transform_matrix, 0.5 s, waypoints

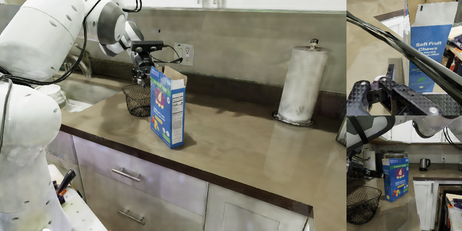R 511 158 165, -34 -88 -35, -94 35 3, 88. Camera -29 -479 452, 63 63 -45, 71 -70 1
matrix: -0.095 -0.937 -0.335 0.511 -0.337 0.347 -0.875 0.158 0.937 0.030 -0.349 0.165; gripper: 0.088

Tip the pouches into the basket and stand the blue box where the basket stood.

matrix: -0.083 -0.948 -0.306 0.485 -0.340 0.316 -0.886 0.096 0.937 0.031 -0.349 0.142
